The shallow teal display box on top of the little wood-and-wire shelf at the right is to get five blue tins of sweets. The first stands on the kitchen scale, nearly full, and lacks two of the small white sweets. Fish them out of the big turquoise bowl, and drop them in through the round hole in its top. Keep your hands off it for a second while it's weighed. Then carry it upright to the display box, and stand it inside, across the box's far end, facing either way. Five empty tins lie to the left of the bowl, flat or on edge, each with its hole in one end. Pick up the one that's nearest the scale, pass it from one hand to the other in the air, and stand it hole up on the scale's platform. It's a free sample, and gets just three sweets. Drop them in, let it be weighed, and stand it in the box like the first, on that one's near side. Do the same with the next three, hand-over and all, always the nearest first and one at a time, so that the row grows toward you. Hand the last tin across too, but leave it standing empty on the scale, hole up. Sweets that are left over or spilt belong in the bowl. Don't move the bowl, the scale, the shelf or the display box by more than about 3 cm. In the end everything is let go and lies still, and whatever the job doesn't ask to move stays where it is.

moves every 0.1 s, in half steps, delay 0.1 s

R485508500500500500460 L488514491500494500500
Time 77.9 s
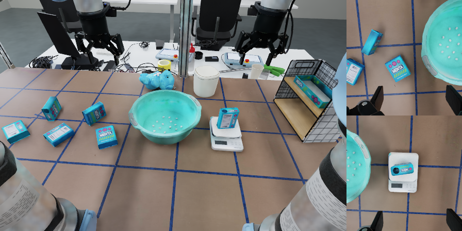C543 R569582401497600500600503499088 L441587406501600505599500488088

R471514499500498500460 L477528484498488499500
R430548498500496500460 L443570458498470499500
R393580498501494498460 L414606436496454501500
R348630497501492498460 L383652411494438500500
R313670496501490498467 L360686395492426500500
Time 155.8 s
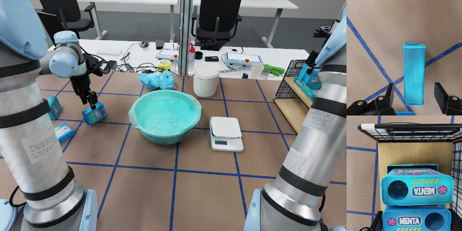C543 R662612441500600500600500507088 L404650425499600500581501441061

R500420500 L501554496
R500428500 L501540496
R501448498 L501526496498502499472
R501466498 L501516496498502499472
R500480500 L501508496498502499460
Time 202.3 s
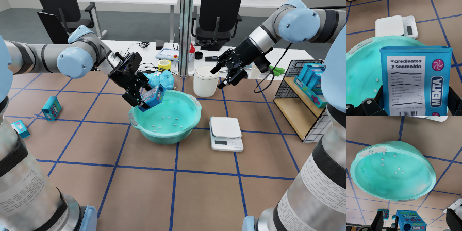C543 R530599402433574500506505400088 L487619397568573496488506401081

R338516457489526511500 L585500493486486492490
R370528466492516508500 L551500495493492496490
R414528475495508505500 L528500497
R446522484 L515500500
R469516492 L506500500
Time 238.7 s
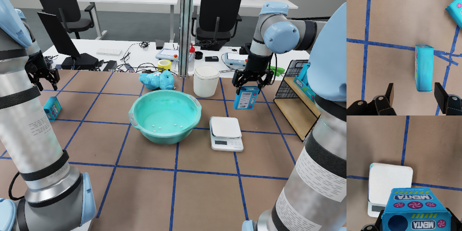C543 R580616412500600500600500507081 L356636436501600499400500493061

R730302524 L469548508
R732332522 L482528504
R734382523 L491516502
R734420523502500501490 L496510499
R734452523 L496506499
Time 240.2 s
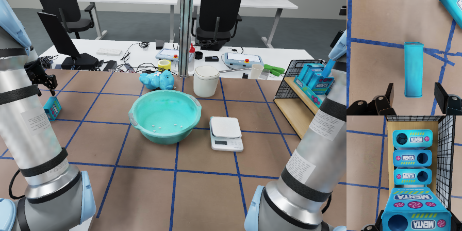C543 R662586422500600501600500507081 L350643437501600500400501493061

R502504499
hold
hold
R501496498
R501496498
R501496498
R501496498
R500496500
R500496500
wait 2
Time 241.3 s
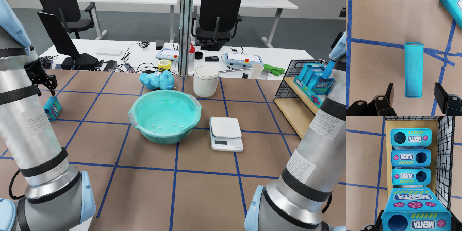C543 R663587422500600501600500507081 L350643437501600500400501493061

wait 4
R500508500
R499514498
R499536498
R499556498
R498578499
R500594500
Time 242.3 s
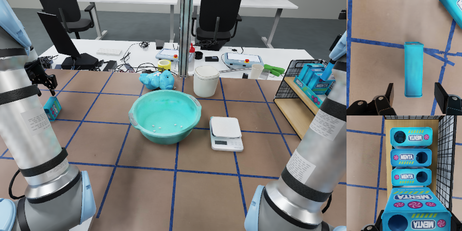C543 R663592422500600501600500507081 L350643437501600500400501493061

R500602500
R498606499
R498600499
R498592499
R498576499
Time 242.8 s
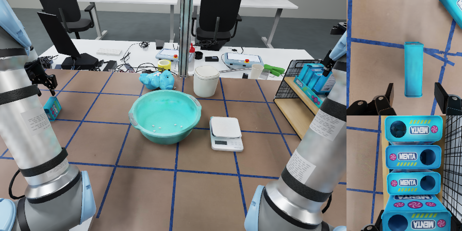C543 R663606422500600502600500507081 L350643437501600500400501493061

R498560499
R499542498
R498528499
R500518500
R500512500
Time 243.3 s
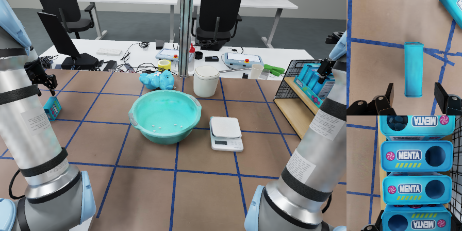C543 R663612422500600502600500507081 L350643437501600500400501493061

R500510500
R500508500
R500508500
R500506500
hold
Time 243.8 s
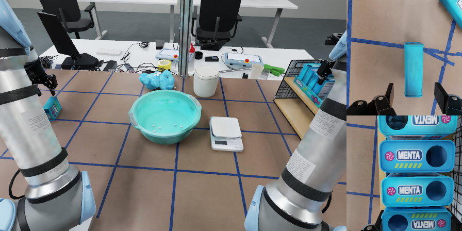C543 R663613422500600501600500507081 L350643437501600500400501493061

hold
hold
hold
R499498498500500500514 L498506499
R499498498500500500508 L496510501
R499496498500500500508 L496528501
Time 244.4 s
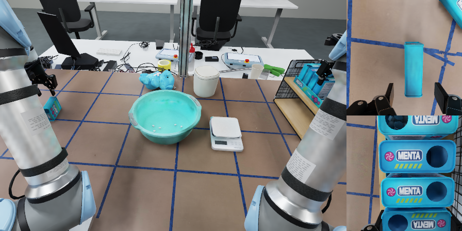C543 R663613422500600501600500507081 L350643437500600500400500493061

R499494498500500500508 L496544499
R500476500500500500505 L499564498
R500456500 L499576498
R502432501 L499576498
R500414500 L499572498
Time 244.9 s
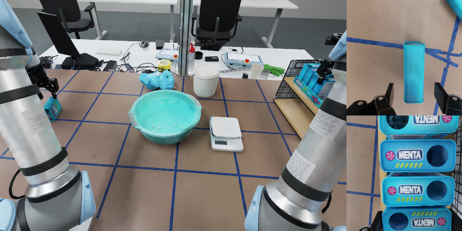C543 R663612422500600501600500507088 L350649438500600500400500493061

R500416500 L499558498
R500424500 L499544498
R500444500 L499530498500502500472
R500462500 L499518498500502500472
R500476500 L499510498500502500460
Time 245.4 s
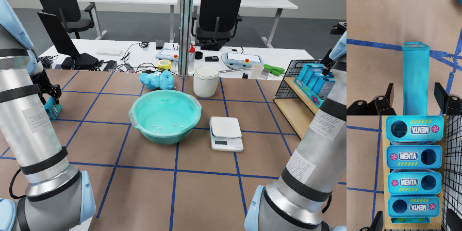C543 R663602422500600501600500507088 L350657438500600500400500493061

R500484500 L499504498500500500460
R500488500 L499502498500500500460
R500494500 L499502498500500500464
L499502496500500500465
L499502496498500499465
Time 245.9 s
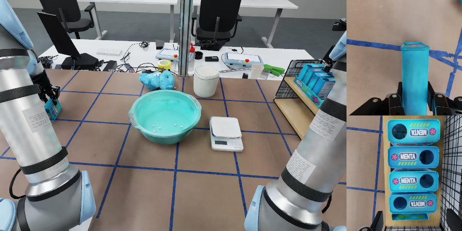C543 R663599422500600501600500507088 L350657438500600500400500494035

L499502496498500499465
L499502496
L499502496
hold
hold
hold
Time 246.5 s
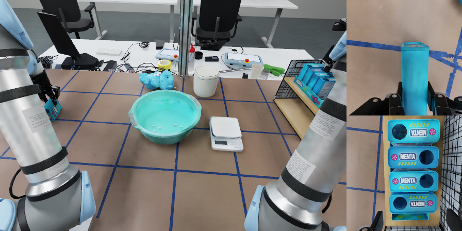C543 R663600422500600501600500507088 L350657437500600500400500494035

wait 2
L499488498
L499474498
R481500495499502502500 L503430497500498500490
R463500492500502506500 L504388499
R415500484501502513500 L533342492502488494490
R375496479501504519500 L560308483501480490490
R334496472499504527500 L612300470497464481490
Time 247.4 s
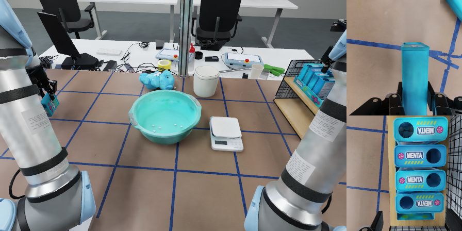C543 R657600421497600501600503507088 L352643437501600500400501491034

R302496466500504531500 L652300458496452474490
R282496463499506535500 L686332448492442469490
R273496460498506537500 L709362439490436466490
R267496459500506537500 L720406436487432463490
R265496458500506537500 L727440434483430462490
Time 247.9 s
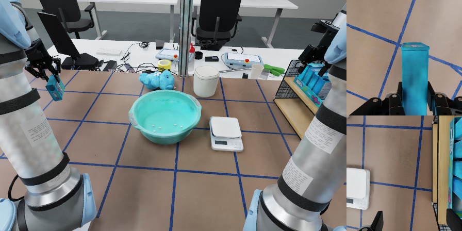C543 R626600416480598501598520504088 L377618430516599499408515465034

R263496458500506537500 L729468431479430461490
R263496458500506537500 L731482431477430463490
R263496458498504537500 L731490431475432462490
R263496458498504539500 L731494431470432463490
R263496458498504539500 L731496431469434463490
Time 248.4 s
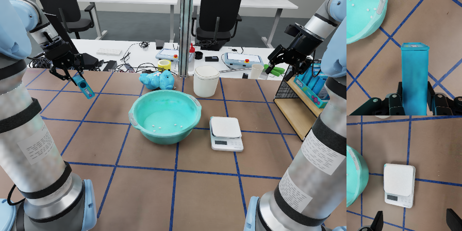C543 R594600411463593502593537501088 L408614421534594498428525435034

R265496458500506539500 L731496431467436462490
R265496458500506537500 L731496431462436463490
R265496458500506537500 L729496431460438463490
R265496458500506537500 L729496431458440464490
R265494456498506537500 L729494431456442463490
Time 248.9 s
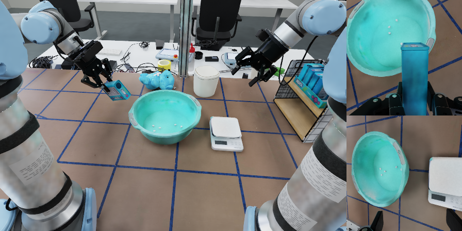C543 R555600404444583503583556498088 L446614410554584497462521410034

R267494457500504533500 L727494432457446466490
R269494457498504531500 L725494433459452468490
R291500461500502523500 L705496438465462474490
R311506464499502518500 L685496443472470480490
R357518470499500512500 L640496454481482487490
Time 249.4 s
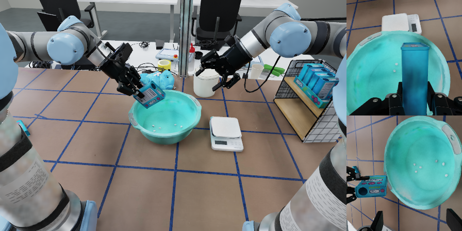C543 R524599399432574504573568496088 L476613402567574496487506401034

R394528478500500506500 L604498466488488491490
R433524486 L566498478493494496490
R461518492 L539500487
R479510494 L520500493
R488506497 L509500496
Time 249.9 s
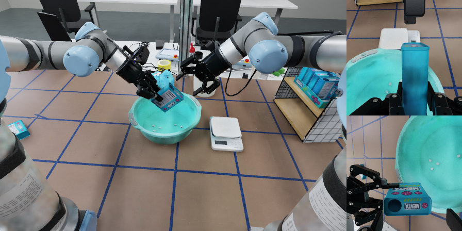C543 R509602396430571504571570496088 L491613397570571496494500400034

R494504498 L505500497
hold
hold
hold
hold
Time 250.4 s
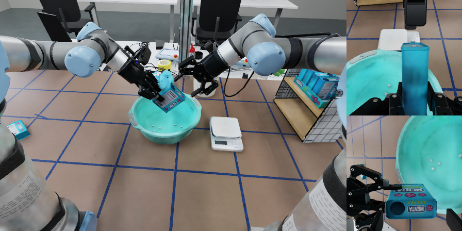C543 R508603396430571504571570497088 L492613397570571496494500400034

hold
R495500497498500501500
R489502495
R478514496
R468524496
R461534500
R456540501
R460538502
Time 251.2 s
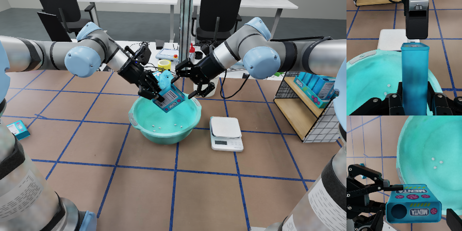C543 R503606395429571504570571496088 L492613397570571495494500400034

R467534501
R477524500
R485516500
R492510500500500500491
R496504499500500500491
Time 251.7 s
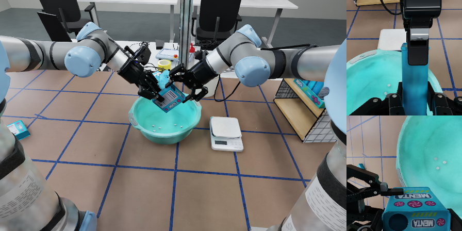C543 R499610395429570504570571496088 L492613397570571496494500400034

R500502500500500500460
R502498501500500500460
R502498501500500500460
R502498501500500500460
R502498501500498500460
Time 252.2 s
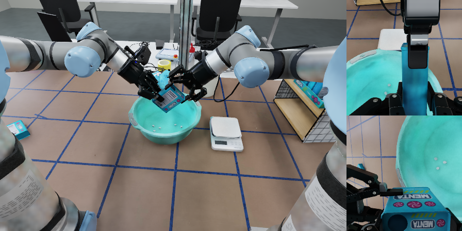C543 R499610395429571504570571496081 L492613397570571496494500400034

hold
L500500500501500498527
L500500500500500500527
L500498500500500500527
L498496501500500500527
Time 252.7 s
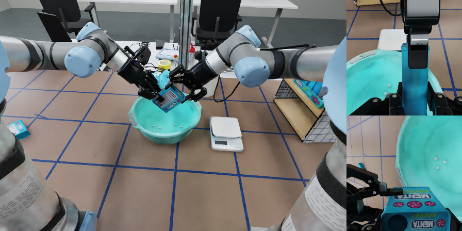C543 R499610395429571503570571496081 L492613397570571496494500400035

L485484502500500500526
R502498501 L470472502500500500510
R523500506500500492490 L436458506501488504500
R545500510501498482490 L406450510500478506500
R592502520500496463490 L365456516500452515527
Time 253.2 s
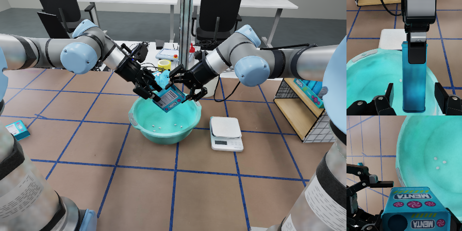C543 R501610396430572503572570496081 L487610397570571497496500400061

R633500529502494447490 L333466520498432522527
R674500538502490430490 L303480524494410530527
R702500541503488418490 L284490527491396533527
R722512546503486412490 L271496528485386533517
R732524547501486409490 L265498529483382533500
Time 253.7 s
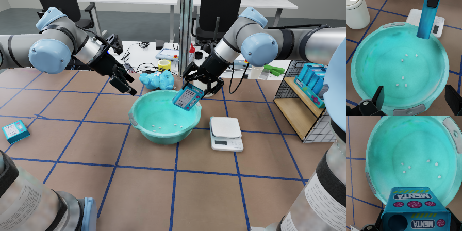C543 R520611400453588501588547500081 L463606401558579519531499405087

R723564547501488418490 L261500528477380531500
R716600545501490426490 L259500527474378528500
R678638539500492444490 L259500527471378525500
R645666532501494459490 L260500525467376522500
R598664520500496475490 L259496527466378518500
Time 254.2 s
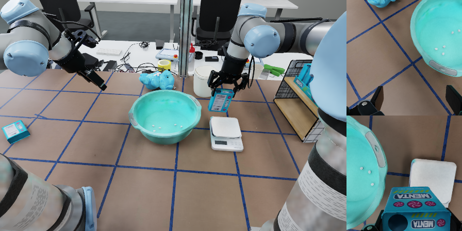C543 R555624408494600501600506506081 L424606406523591535585499447088

R561652510500498485490 L260498525463378513500
R534616503500500492490 L260500523463378509500
R518586501 L260504523462378504500
R509556498 L262530522461378498500
R504536499 L262554522460378494500
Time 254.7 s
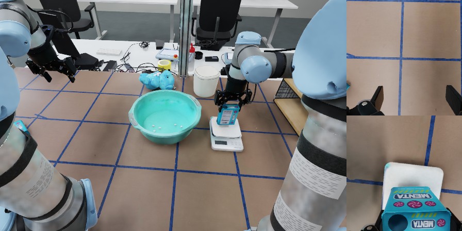C543 R562643410500600501600500507081 L388606410499597523600499509088

R502522499 L275598521464384488500
R501514498 L286636520466388487500
R501508498 L322650517473406487500
R501504498 L354654513478424488500
L398626508486448490500
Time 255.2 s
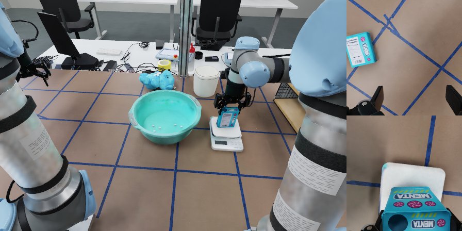C543 R562645410500600501600500507081 L357623413498600504579499561088

L434596505491466494500
L462562502495482497500
L481536501498490499500
L491520502
L496510499
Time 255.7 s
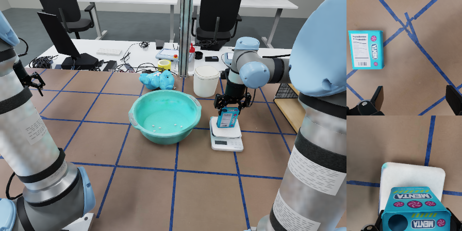C543 R563646409501600501600499507081 L349635414500600500570500572088

L498506499
L499504498
hold
hold
hold
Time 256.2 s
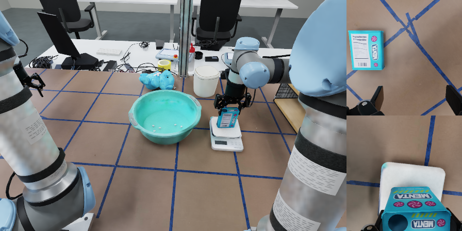C543 R563646409501600501600499507081 L348635413500600500569500572088

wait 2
R500500500500500500514
R500500500500500500508
R500498500500500500508
R500496500500500500508
R500478500500500500505
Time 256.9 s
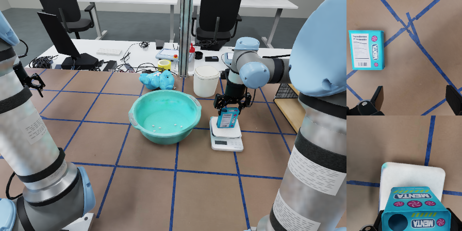C543 R562646409501600501600499507088 L348635413500600500569500572088

R500460500
R498440501
R493424502
R465422505500508500460
R438424508500516500460
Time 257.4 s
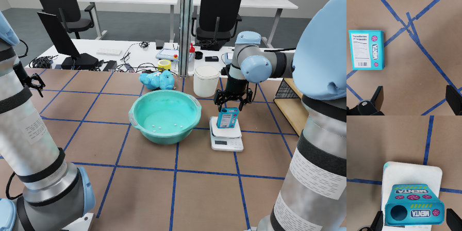C543 R562639409501600500600499507088 L348635413500600500569500572088

R389444514500528500460
R348462518500540500490
R312484521500548500460
R291502523499554502467
R281538523499556502473
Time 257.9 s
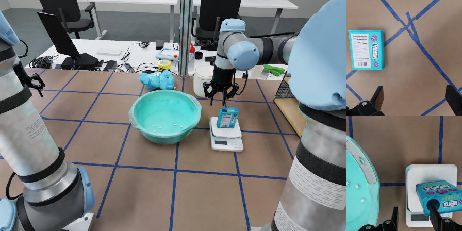C543 R542632412500600500599500489048 L348635413500600500569500572088

R277572523499556502474
R296618520500552500489
R319654518500546500500
R364662514500534500500
R402658509500524500500
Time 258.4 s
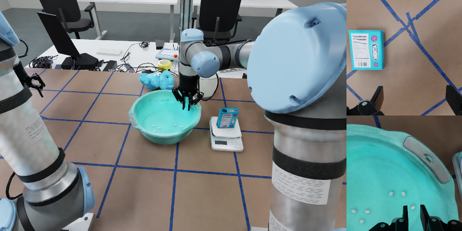C543 R511647415500600500593500463021 L348635413500600500569500572088

R441622505500516500500
R466590503500510500500
R484556500
R492534498
R496518499
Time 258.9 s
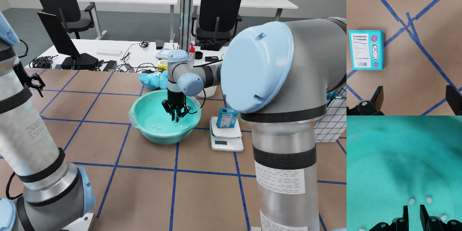C543 R504661416500600500590500456021 L348635413500600500569500572088

R498510499
R500506500
hold
hold
hold
